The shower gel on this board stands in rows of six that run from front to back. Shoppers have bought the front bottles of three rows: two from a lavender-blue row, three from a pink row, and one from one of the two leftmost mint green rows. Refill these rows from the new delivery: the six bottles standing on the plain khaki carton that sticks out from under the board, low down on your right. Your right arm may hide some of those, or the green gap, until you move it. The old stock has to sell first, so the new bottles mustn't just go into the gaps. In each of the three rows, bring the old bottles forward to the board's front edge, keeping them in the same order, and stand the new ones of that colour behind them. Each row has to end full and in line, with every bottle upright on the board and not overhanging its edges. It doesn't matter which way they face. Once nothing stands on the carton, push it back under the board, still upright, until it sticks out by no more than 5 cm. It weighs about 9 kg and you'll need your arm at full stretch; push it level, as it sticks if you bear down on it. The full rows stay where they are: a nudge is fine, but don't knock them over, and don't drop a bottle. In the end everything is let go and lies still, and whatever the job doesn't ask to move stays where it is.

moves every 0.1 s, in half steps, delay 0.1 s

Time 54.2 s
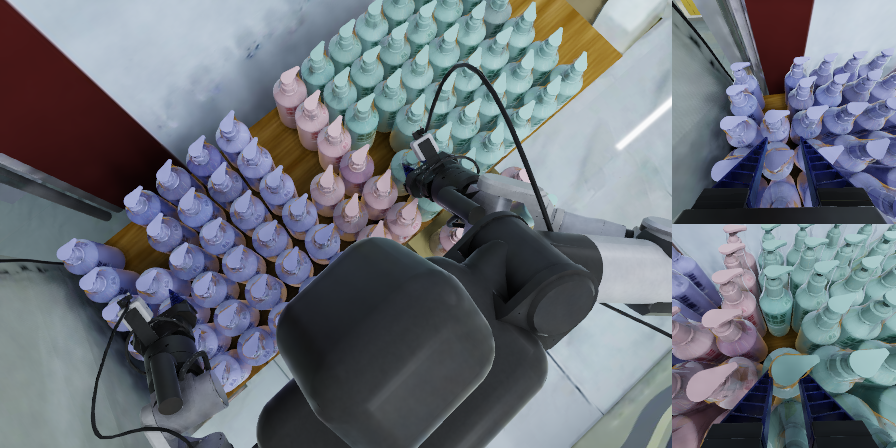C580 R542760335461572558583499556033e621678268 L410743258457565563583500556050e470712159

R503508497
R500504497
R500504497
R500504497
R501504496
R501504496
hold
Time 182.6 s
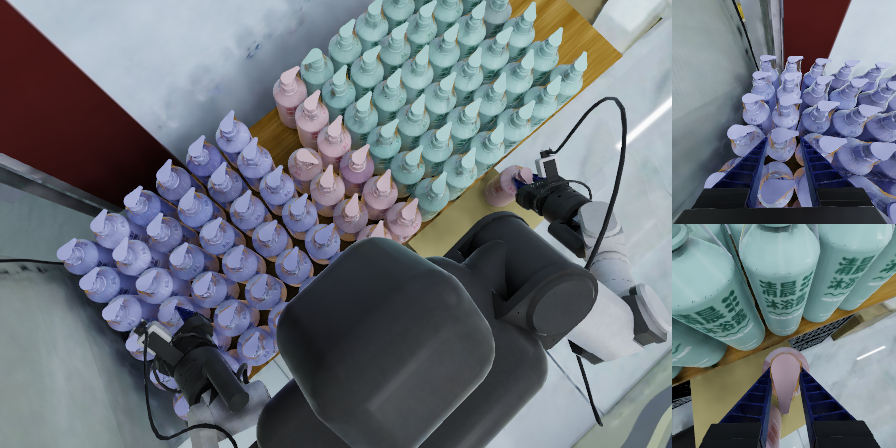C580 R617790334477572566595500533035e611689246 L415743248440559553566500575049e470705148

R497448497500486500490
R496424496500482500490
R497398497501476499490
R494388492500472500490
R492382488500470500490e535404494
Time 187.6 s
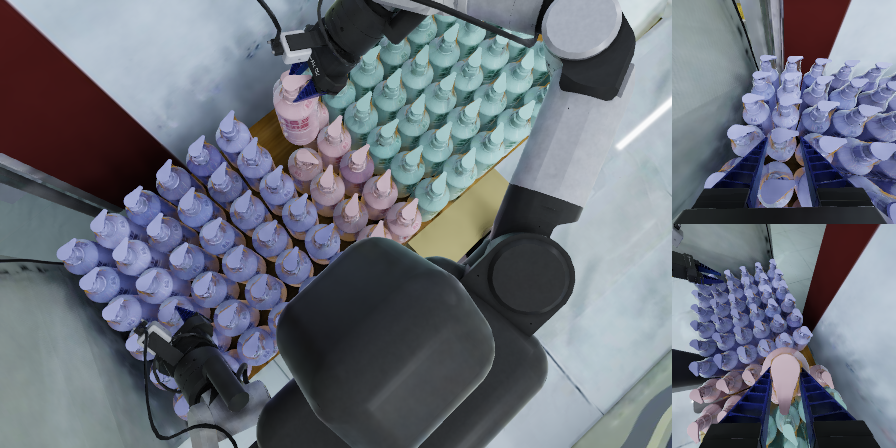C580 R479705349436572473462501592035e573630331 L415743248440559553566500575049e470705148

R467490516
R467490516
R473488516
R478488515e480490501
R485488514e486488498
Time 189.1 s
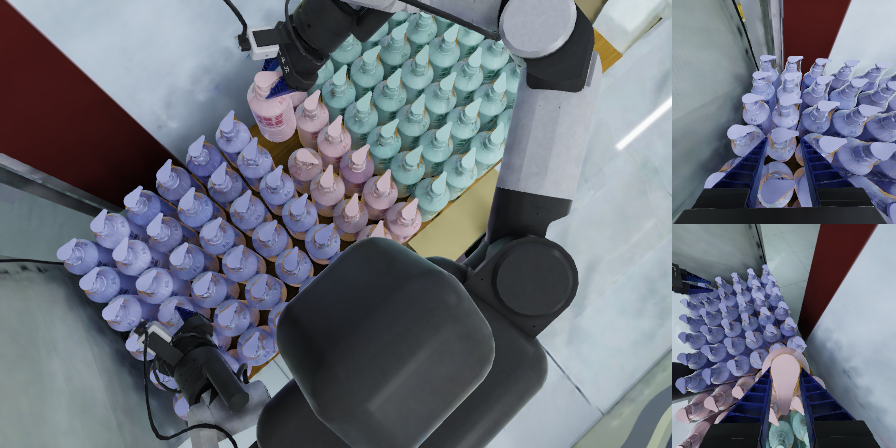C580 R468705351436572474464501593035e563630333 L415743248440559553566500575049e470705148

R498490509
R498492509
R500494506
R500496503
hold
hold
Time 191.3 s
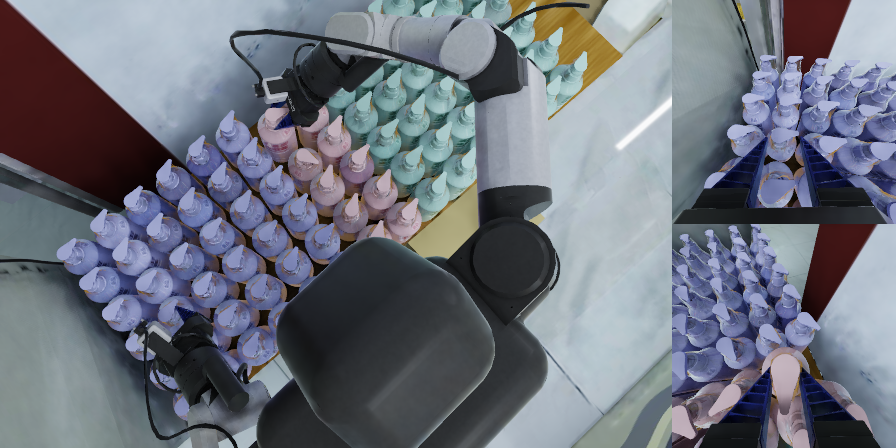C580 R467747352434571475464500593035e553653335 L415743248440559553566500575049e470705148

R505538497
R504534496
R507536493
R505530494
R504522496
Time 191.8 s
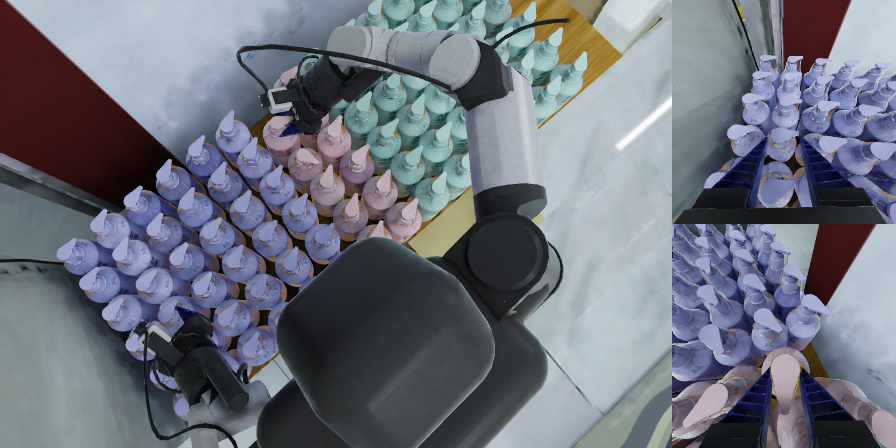C580 R468756351435572475464500593035e551661334 L415743248440559553566500575049e470705148

R505520494
R504518496
R504516496
R504510496
R502512494
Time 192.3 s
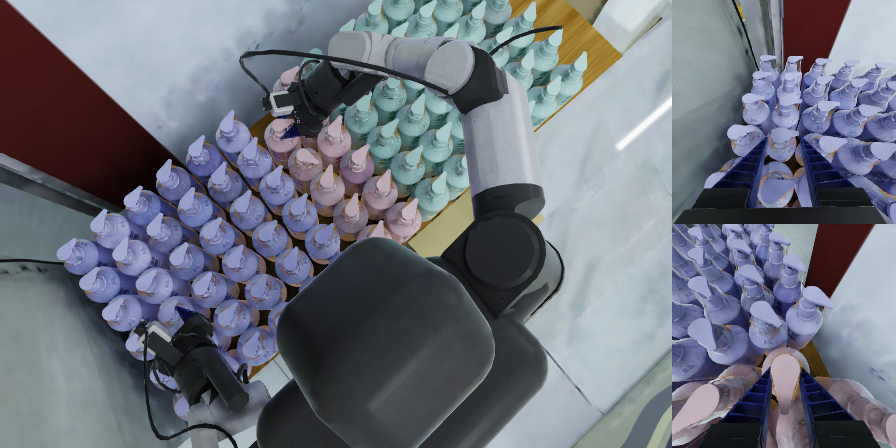C580 R468760351435572476464499593035e550663333 L415743248440559553566500575049e470705148

R502514494
R504514493
R504510493
R502504494
R501504496
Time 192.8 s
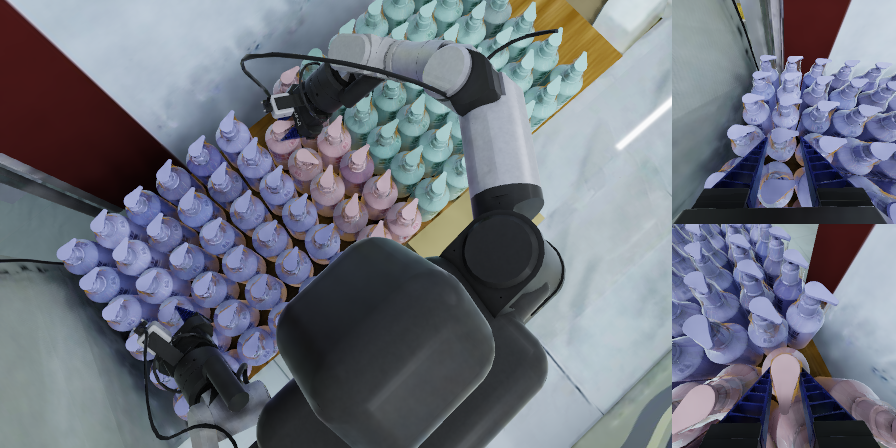C580 R468762351435572476464499593035e550665333 L415743248440559553566500575049e470705148

R502504494
R502504494
R502502494
hold
hold
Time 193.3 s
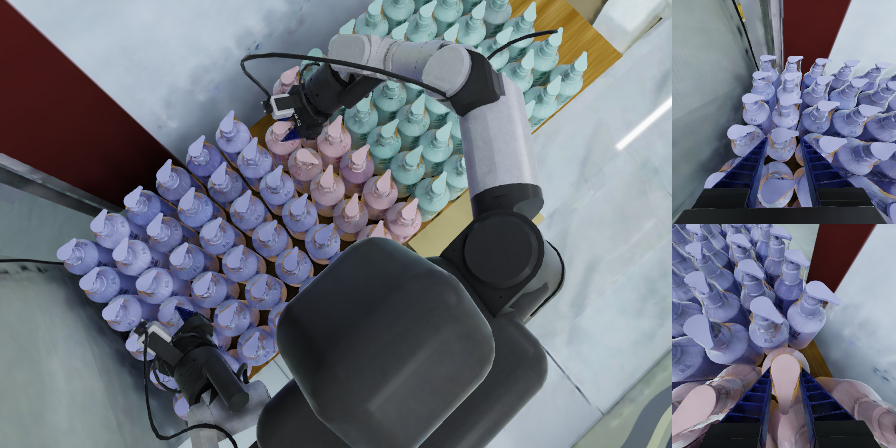C580 R468762351435572475464500593035e550665333 L415743248440559553566500575049e470705148

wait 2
R501502501
hold
R501502501500502500516
R500502500500502500516
R500502500500500500514
R503506500
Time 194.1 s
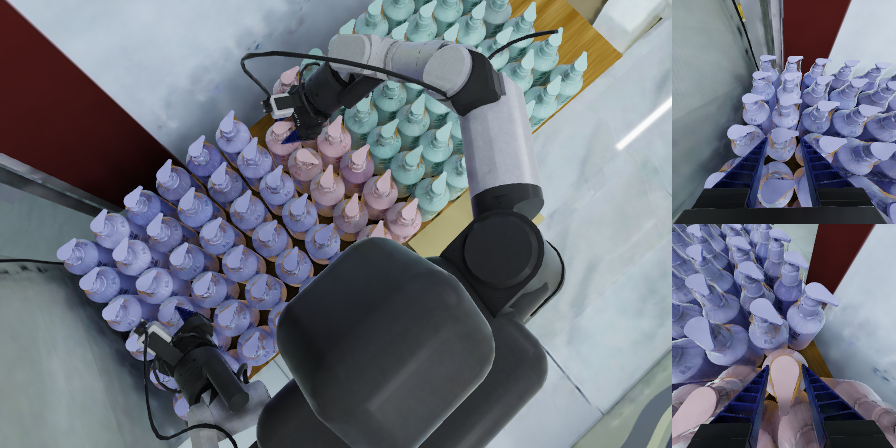C580 R468762351434571475465500594049e550665333 L415743248440559553566500575049e470705148

R503506497
R503504497
hold
R519484506
R535466512
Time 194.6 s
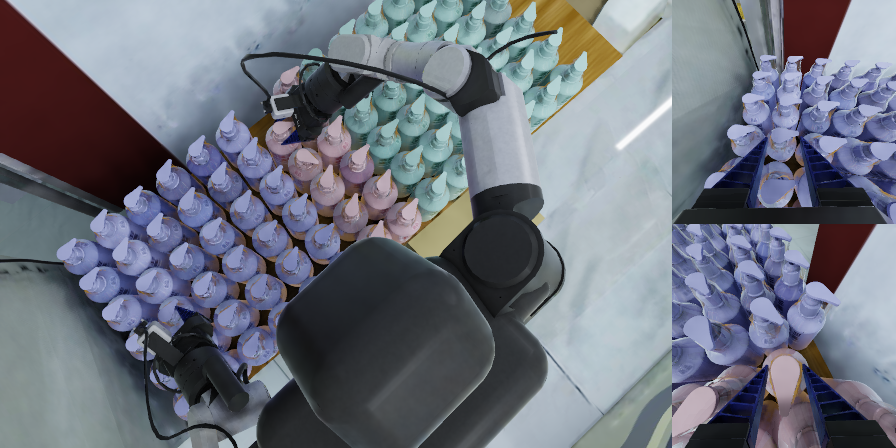C580 R469762351435571475464500593050e551664333 L415743248440559553566500575049e470705148

R551442521
R559428518500500500500
R567432512501506496500
R566438498502508494500
R563450486502508494506
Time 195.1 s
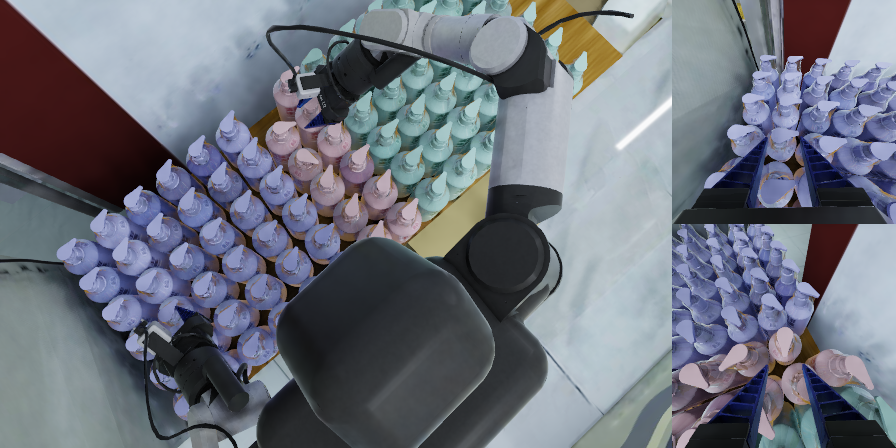C580 R484747355435573478468500595050e565650335 L415743248440559553566500575049e470705148

R558458482502510494506
R557466478501512493500
R557468475501514493500
R558470474501514493500
R559472472502514494500
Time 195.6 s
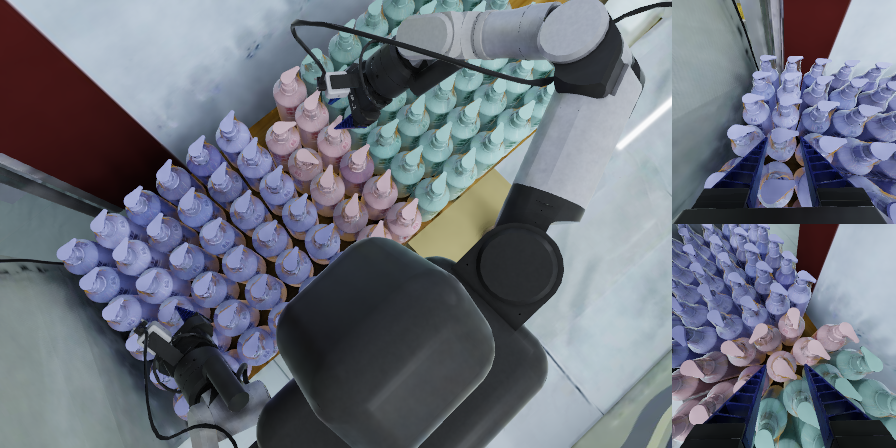C580 R501738351439578487480500598056e581636330 L415743248440559553566500575049e470705148

R559476472501514496500
R558478471500516497500
R559482472500516497500
R559484470500516497500
R559490470500518497500
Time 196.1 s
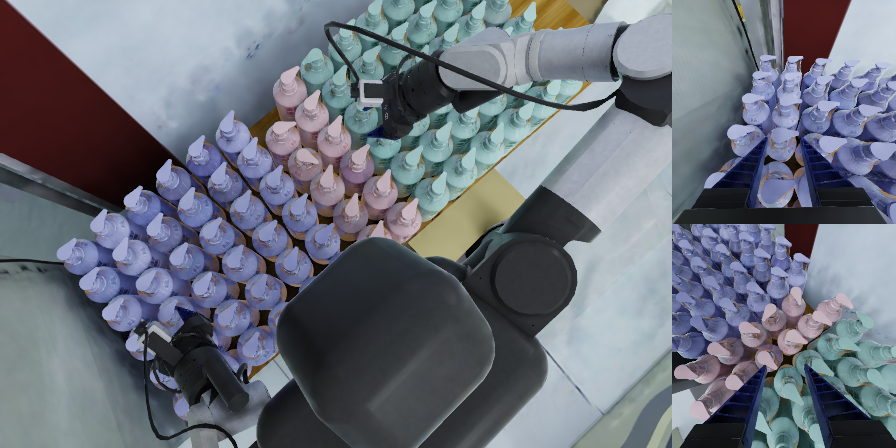C580 R518733345442581497495500600056e598630318 L415743248440559553566500575049e470705148

R558492468500516500500
R562496467500516500500e569522428
R565498469499518501500e566522422
R556500467499518504500
R563504471499520501500
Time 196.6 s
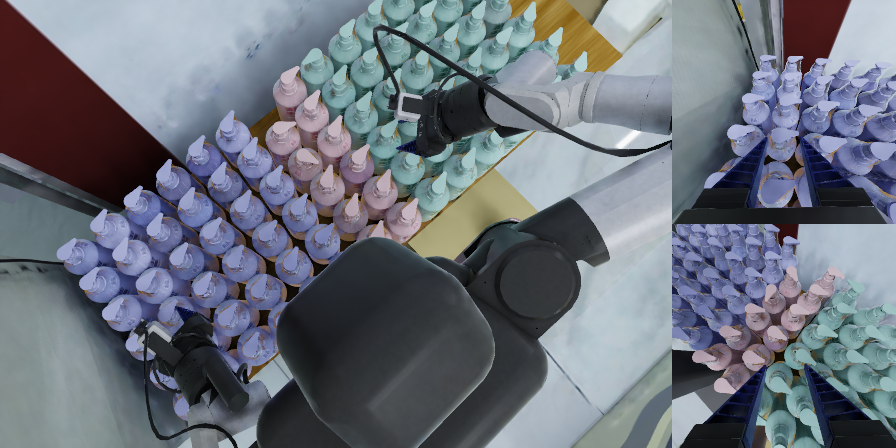C580 R532731339442581506510500600056e614633303 L415743248440559553566500575049e470705148

R562508469499520501500
R561510471500520503500
R562514467500520503500
R563516468500520503500
R560518468500520503500
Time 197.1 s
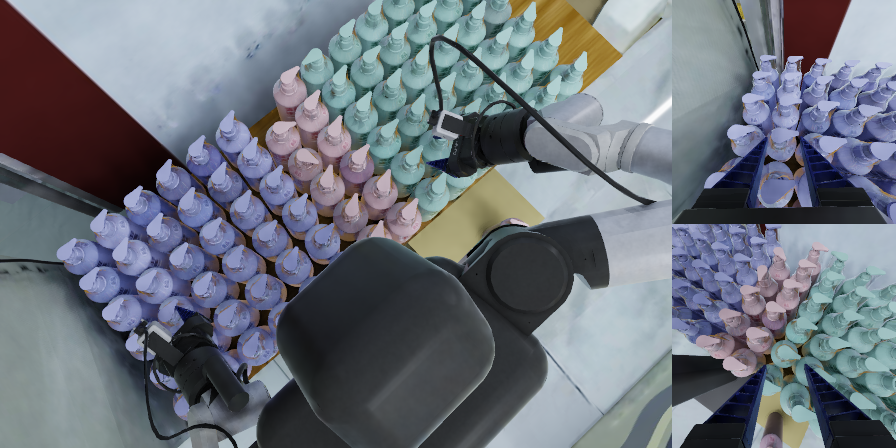C580 R551734331443580518529499596056e624634280 L415743248440559553566500575049e470705148

R560518468500522503500
R559522467502522504500
R558524468502522504500
R559526470499522504500
R559528470502522504500
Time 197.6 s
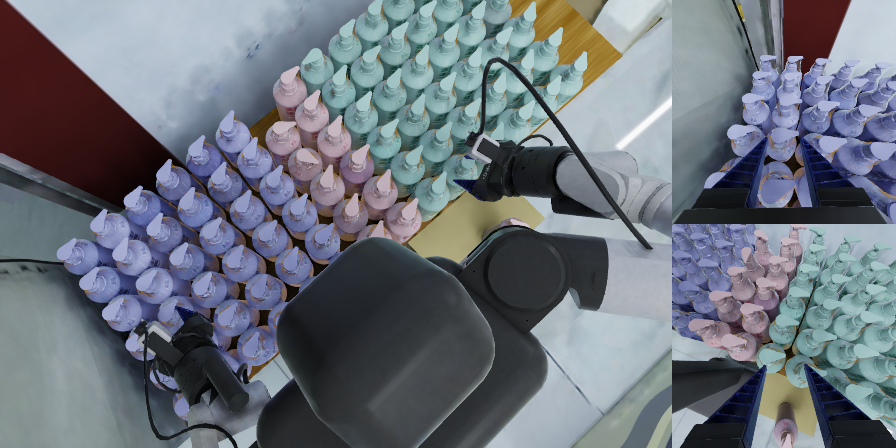C580 R566740322445578529546499589056e625637259 L415743248440559553566500575049e470705148

R558530471502520504500
R555532468500520503500e485528436
R554534473502518504500e482528442
R553536470502518504500
R555538471500516503500
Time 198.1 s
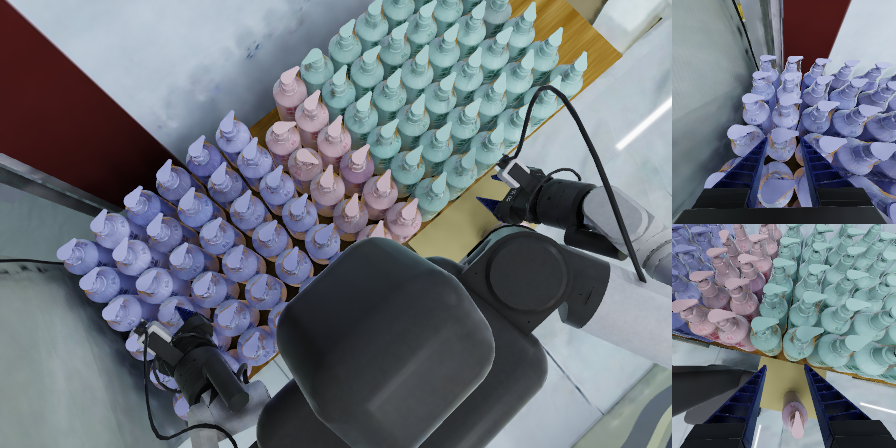C580 R581748315448576540560499580056e622645240 L415743248440559553566500575049e470705148

R552538469500514503500
R552538471503514503500
R551540470503514503500
R549542472500512503500
R549542472500510503500e485534487
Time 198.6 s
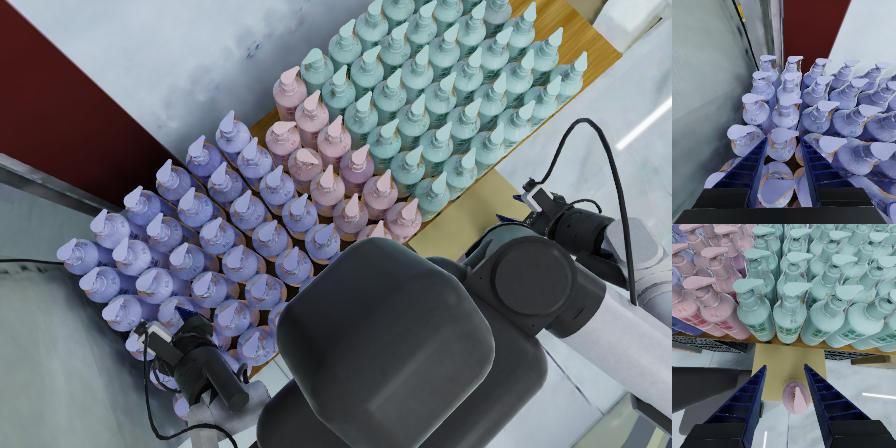C580 R593756307452574546569499573056e616655228 L415743248440559553566500575049e470705148

R549544472501510501500
R549546469501510501500
R547544472500508503500
R549544474501508501500
R548544476501506501500
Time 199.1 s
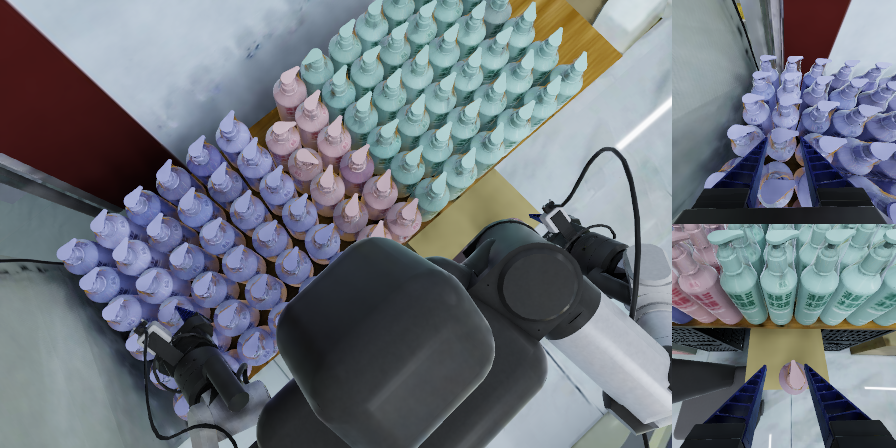C580 R607768299454573551574500567056e612666226 L415743248440559553566500575049e470705148

R540540476500506503500e502528518
R530528484e505516518
R523524483
R518520489500502500500
R518518492
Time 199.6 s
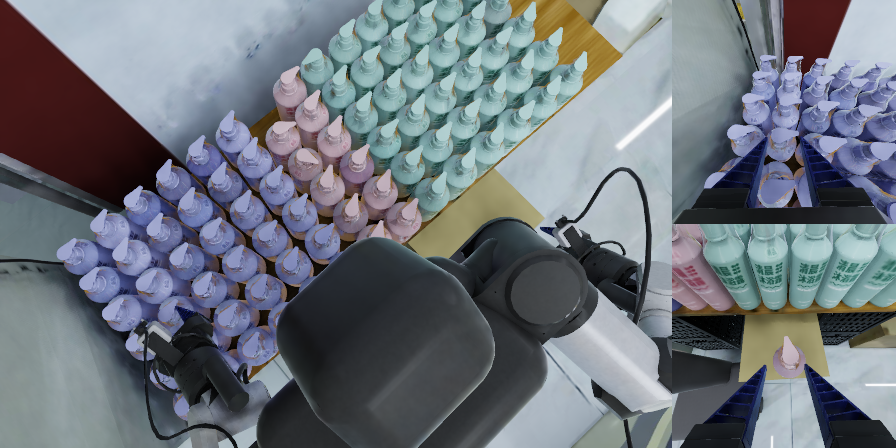C580 R616776293455573552576500565056e612673229 L415743248440559553566500575049e470705148

R514514494
R511512497
R508510497501502501500
R507508498
R504504498e508498509
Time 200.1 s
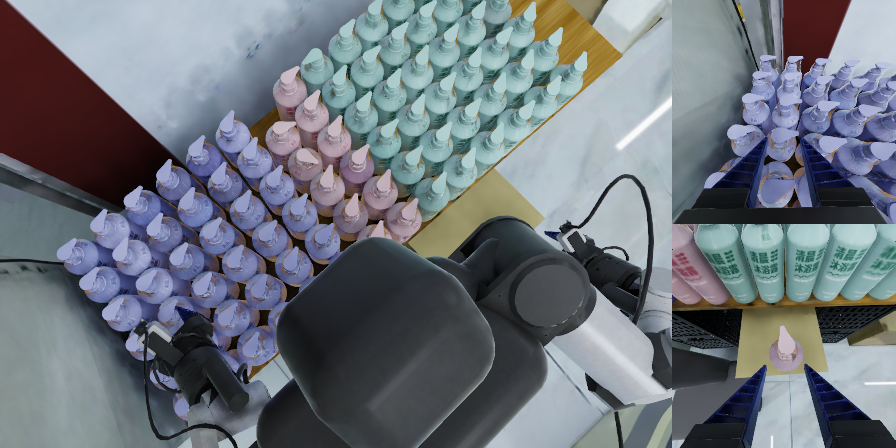C580 R619780291456572553577500564056e611676231 L415743248440559553566500575049e470705148

R503504500e508498509
R507508493
R507508495
R503504500
hold
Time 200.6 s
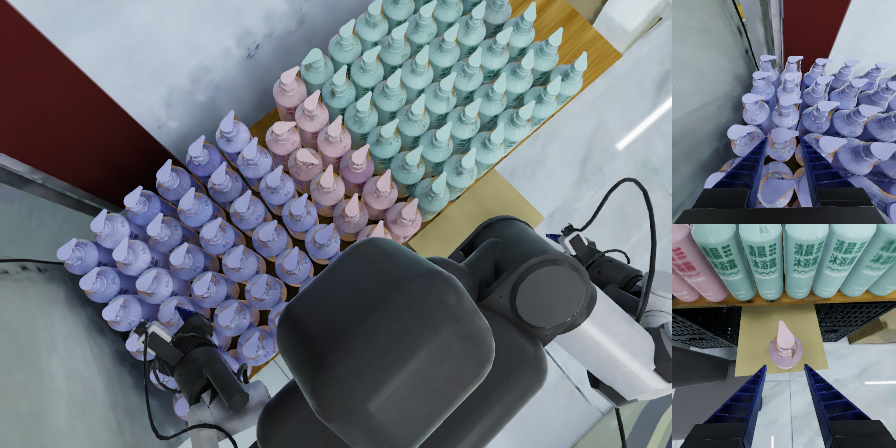C580 R620781290456572553577500564056e612677232 L415743248440559553566500575050e470705148

R499500504
R499500504
R499500504
hold
hold
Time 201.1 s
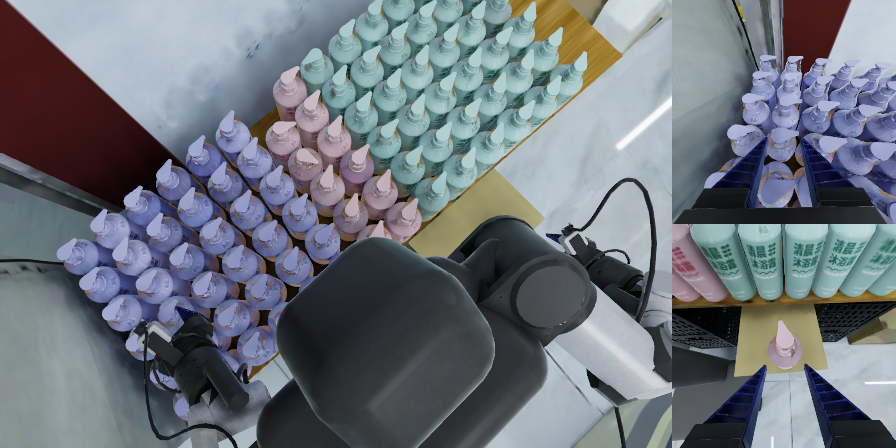C580 R621781290456572553577500564056e612677233 L415743248440559553566500575050e470705148

hold
R491514513
R483528525
R475536528
R477536525
R483528519
R487524515
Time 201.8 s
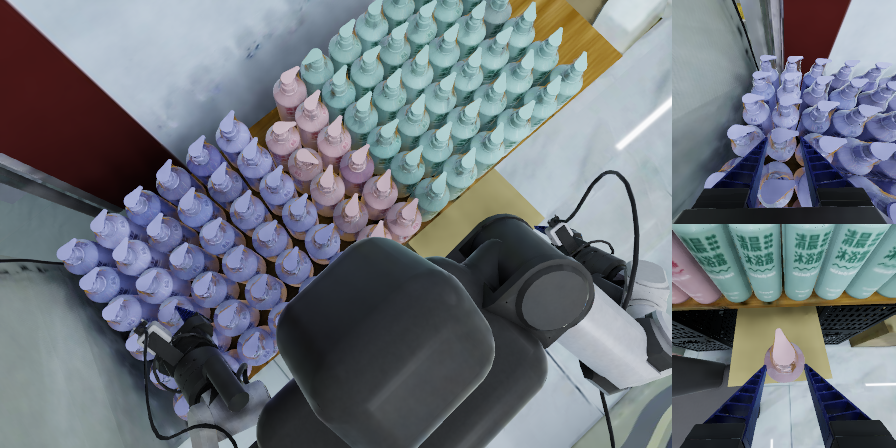C580 R616788297456572554577500564056e611682237 L415743248440559553566500575050e470705148

R488522511
R488518511
R492514509
R495512506
R496508502
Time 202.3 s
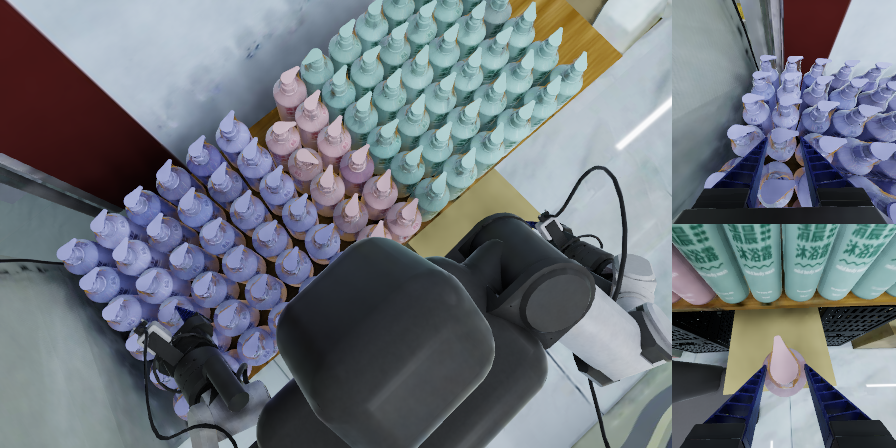C580 R614792300456572554577500564056e610685239 L415743248440559553566500575050e470705148

R499504499500500500460
R499502499500500500460
R499502499500502500460
R500502500500502500467
R500502500500500500467e506494505
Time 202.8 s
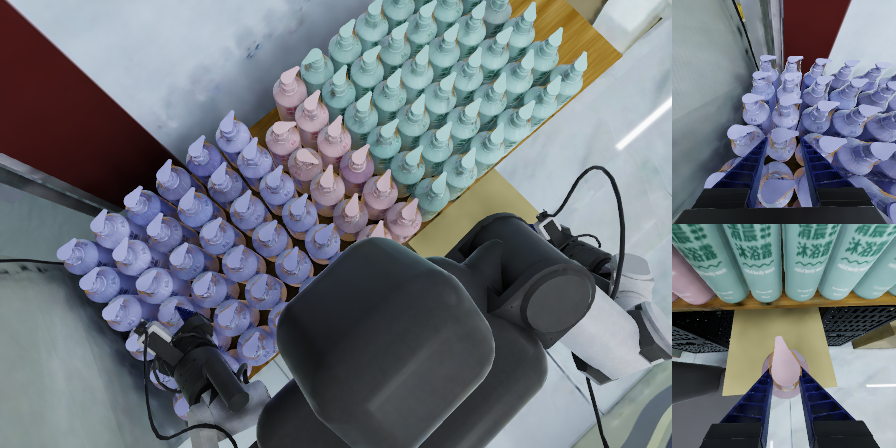C580 R613793300456572554577500564034e610686239 L415743248440559553566500575050e470705148

R501500499500500500467e506494505
R501492496
R503480497
R500482500
R497492503
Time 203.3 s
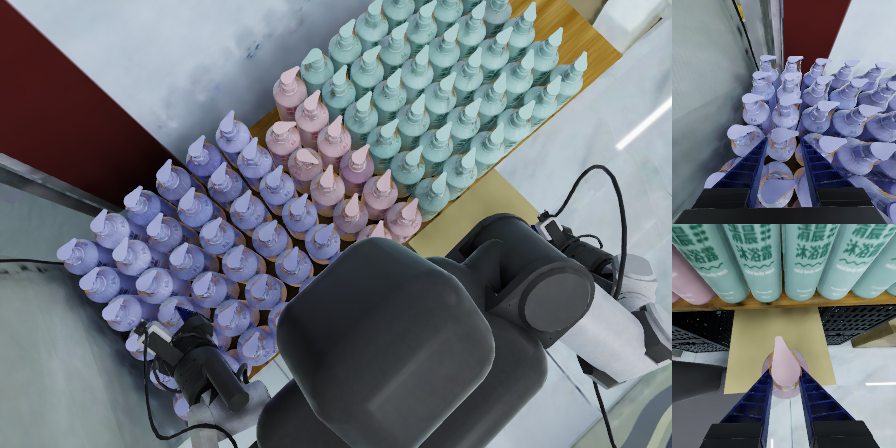C580 R614791299456572553577500564034e611684239 L415743248440559553566500575050e470705148

R496496504
R497496503
R499496504
R499496504
hold
hold
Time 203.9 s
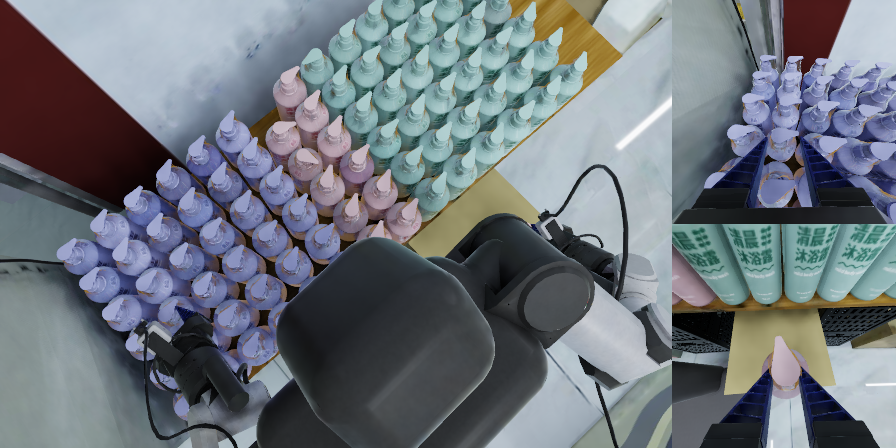C580 R613791300456572554577500564034e612683238 L415743248440559553566500575050e470705148

hold
hold
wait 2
R500490500500496500490
R499480499500492500490
R497454500500482500490
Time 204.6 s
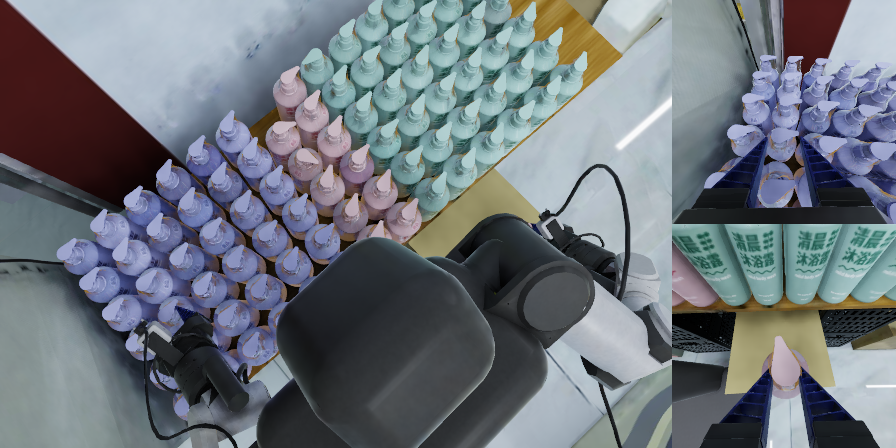C580 R613789300455572553576500565034e613681239 L415743248440559553566500575050e470705148

R497434500500474500490
R496414502500466500490
R496402502500462500490
R493394505500462500490
R492392503501462499490
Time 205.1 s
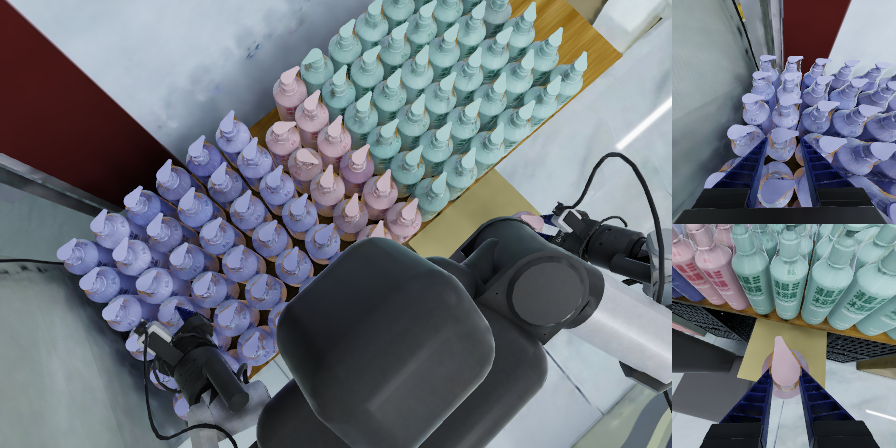C580 R612769300442572538555500584034e620666241 L415743248440559553566500575050e470705148

R485388505501460499490e525402533
R482388508500460500490e521400540
R476388508499462499490
R474386509500464500490
R467388516500466500490
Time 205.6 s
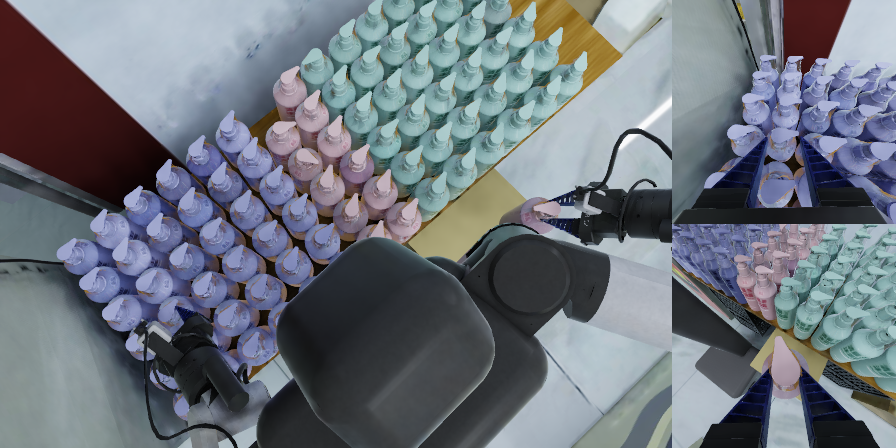C580 R607740301432572515522500598034e624643249 L415743248440559553566500575050e470705148

R463392518501470499490
R453394523501474499490e482412532
R446398524500476500490e478412537
R438410528500480500490
R435416531501484499490
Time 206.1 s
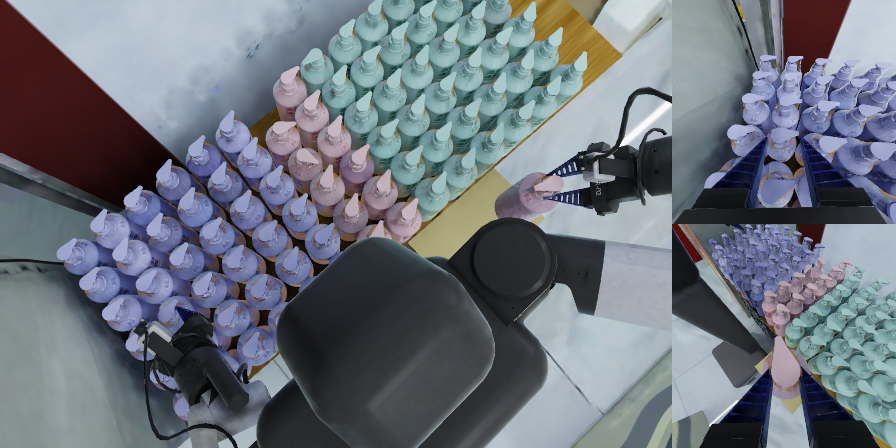C580 R596714306430571499499500600034e622624257 L415743248440559553566500575050e470705148

R438432531501488499490
R445450529501492499490e480460525
R447462530501494499490e482466527
R448468531
R444476533503496500490
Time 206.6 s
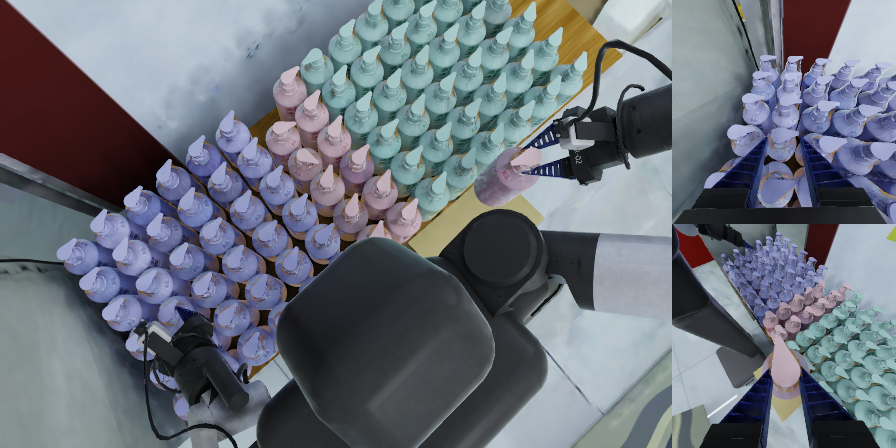C580 R579698314431572492489501599034e616612263 L415743248440559553566500575050e470705148

R441482536
R440484538
R440488538
R439494539
R438496536
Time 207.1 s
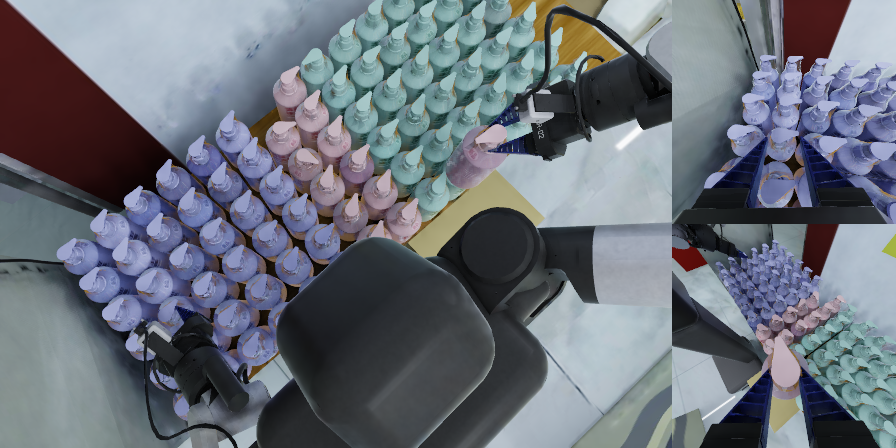C580 R563694323431572491487500599034e615610270 L415743248440559553566500575050e470705148

R439498539
R439500539
R439500539
R439502539
R437504541
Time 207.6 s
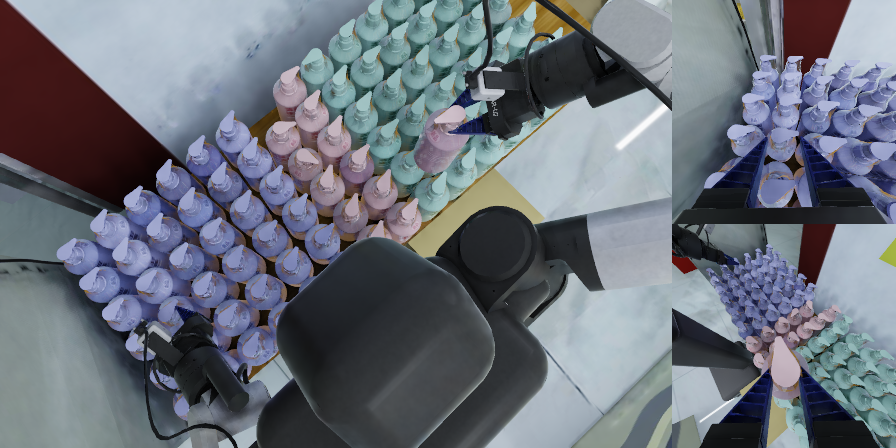C580 R547695331431572490487501599034e613610282 L415743248440559553566500575050e470705148

R437504541
R440502543503504500490
R440502543
R440502543
R437502543e490532550
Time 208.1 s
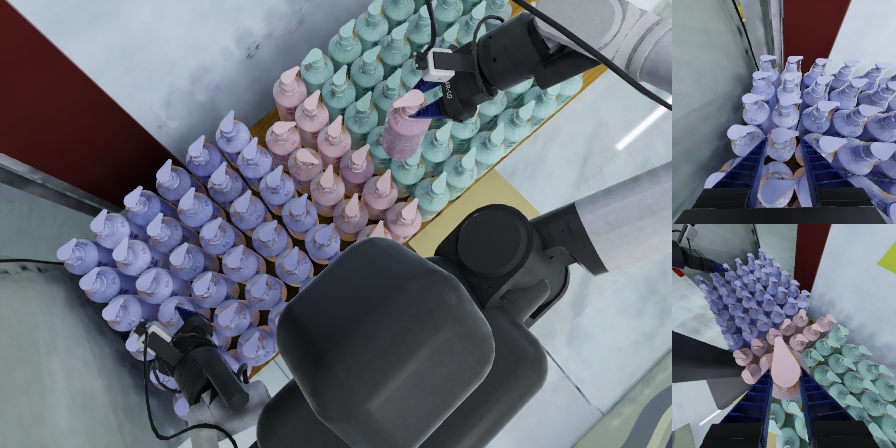C580 R531697339432572490488502599034e609613296 L415743248440559553566500575050e470705148

R436502545504504501490e490536550
R432496544504506504490
R433496545506506502490
R433498545506506502490
R435498544504506501490
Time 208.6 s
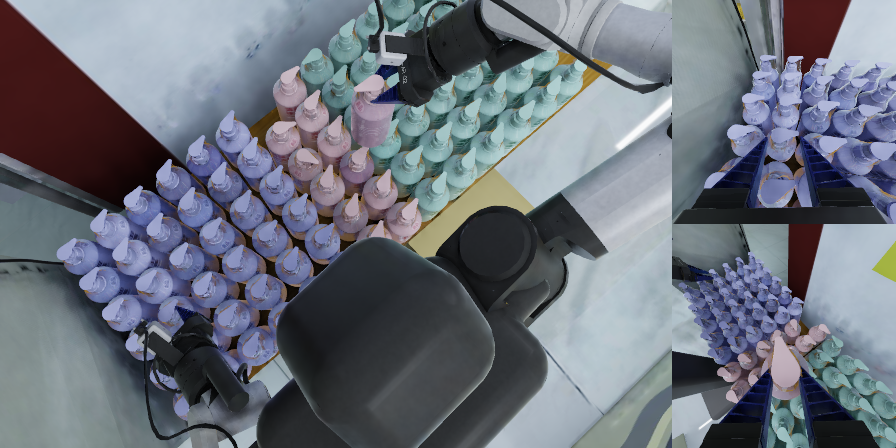C580 R515700348432573493491502600034e604621309 L415743248440559553566500575050e470705148

R433498542503508503490
R430496542504508504490
R430496542504510504490
R429490541504512504490
R426488541504512504490
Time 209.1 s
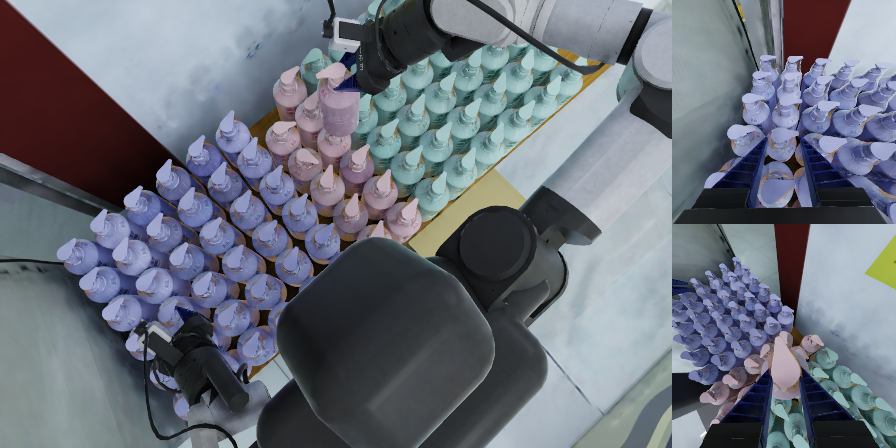C580 R498703355432574497498502600034e595629321 L415743248440559553566500575050e470705148

R426488538504512504490e451506531
R426488536504514504490e448496526
R426488538507518504490
R424488537506518505490
R424488531504518504490
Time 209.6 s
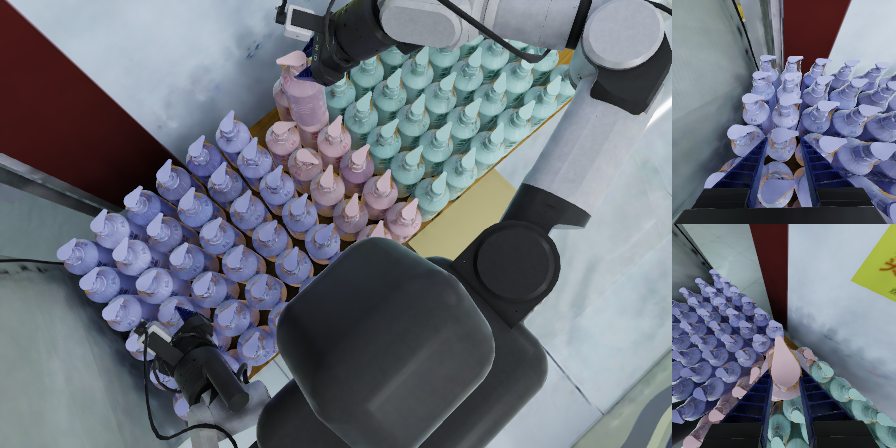C580 R481705362433574506511501599034e582632328 L415743248440559553566500575050e470705148

R424486531504520504490
R427484528506522505490
R435482525506522505490
R447482517504516504490
R456480517504514504490
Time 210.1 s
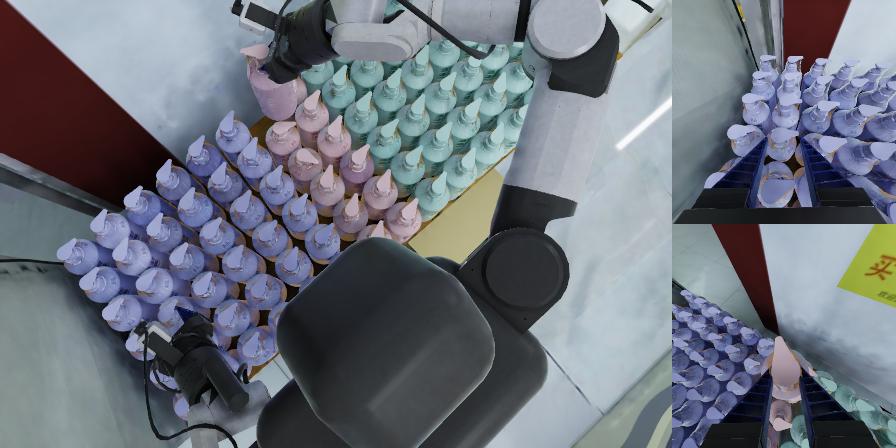C580 R465706366436574519529501596034e568633333 L415743248440559553566500575050e470705148

R464482516504514504490
R467482513503510505490
R471482512503508505490
R477480514504508504490e479484497
R480480514504506504490e481484497
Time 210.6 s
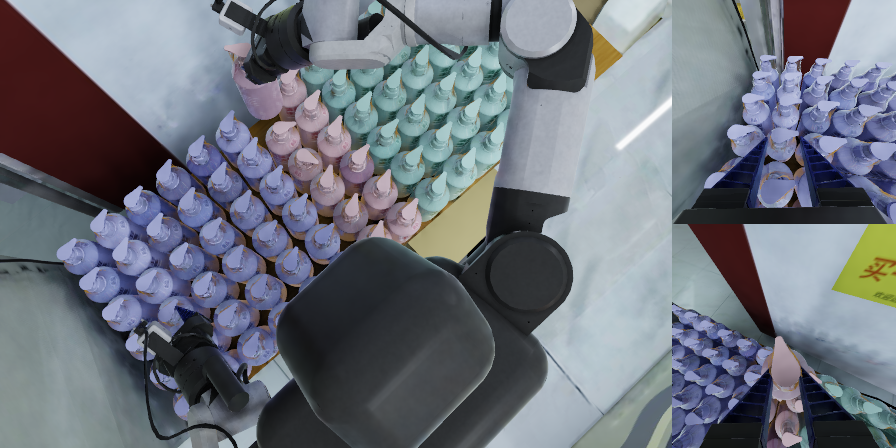C580 R459707367438574526539501592034e561633333 L415743248440559553566500575050e470705148

R482478511503502505490
R482478511503504505490
R481480512504506504490
R478480513504504504490
R481480512503504505490
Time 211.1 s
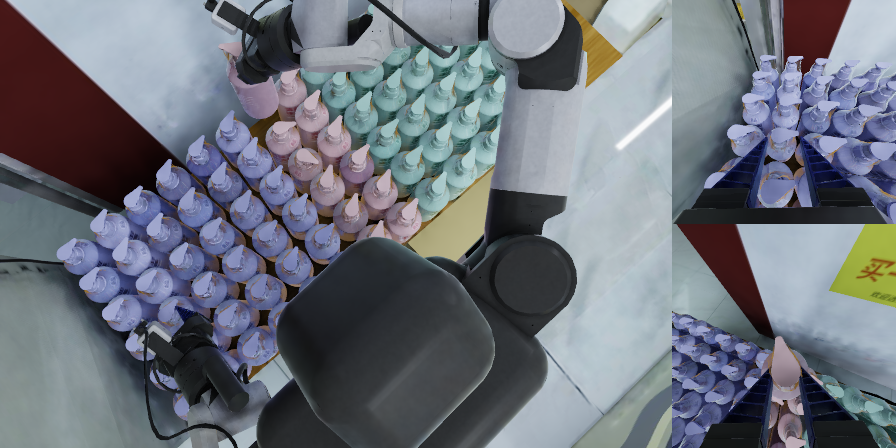C580 R456707368439574528543500591034e557631333 L415743248440559553566500575050e470705148

R487480512503502505490
R491480510
R491480510
R491480510
R492480509
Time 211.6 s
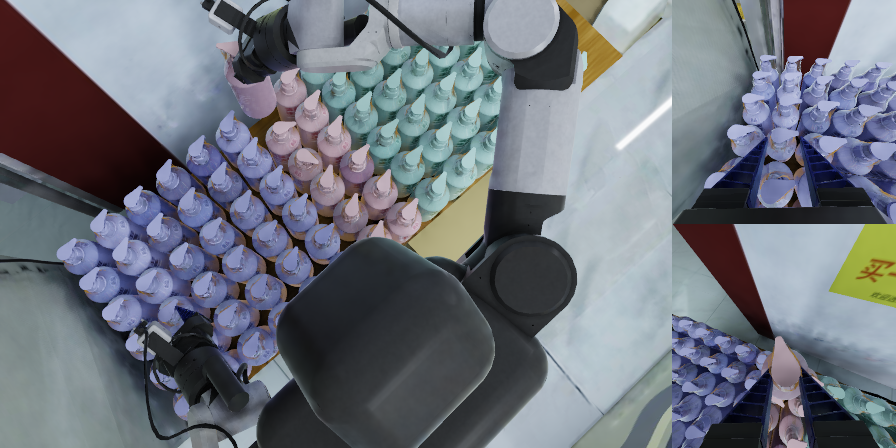C580 R455706368439574529544500590034e556631333 L415743248440559553566500575050e470705148

R492484506
R496490504
R497494503
R499496501
R499496501
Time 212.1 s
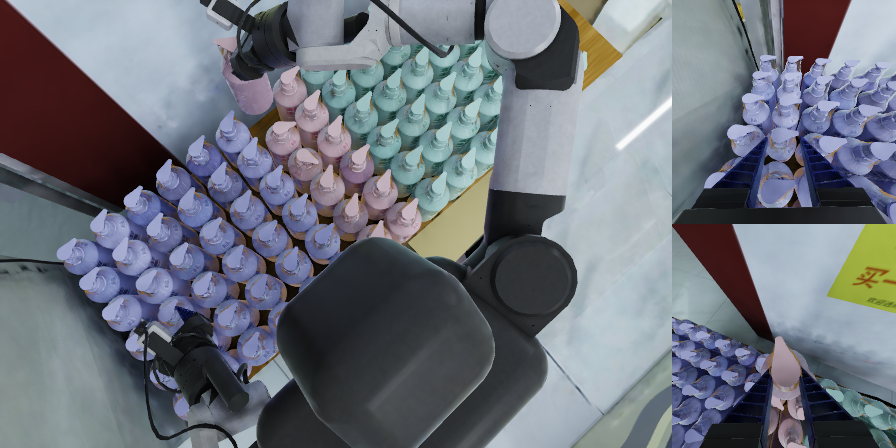C580 R454704369438573530544500590034e556631333 L415743248440559553566500575050e470705148

hold
hold
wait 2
R499514501501500501490
R496528502
R500558497501500499490
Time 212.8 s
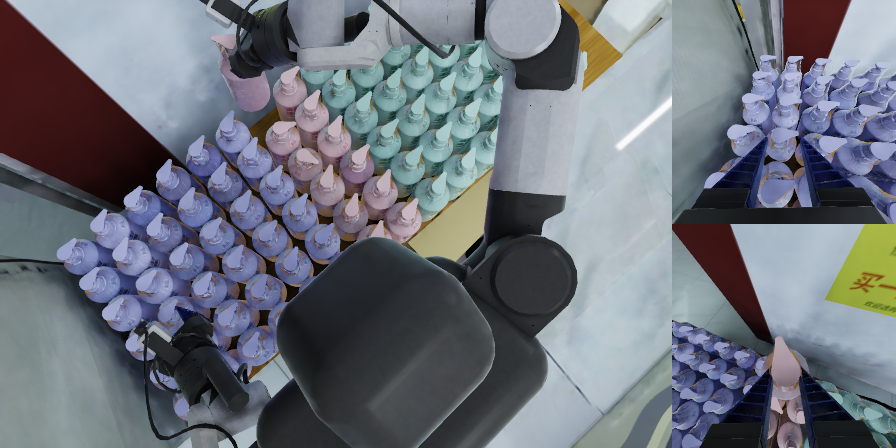C580 R453704370437571531544499590034e556632333 L415743248440559553566500575050e470705148

R503578497
R505584494
R505582494
R504580498
R504580498
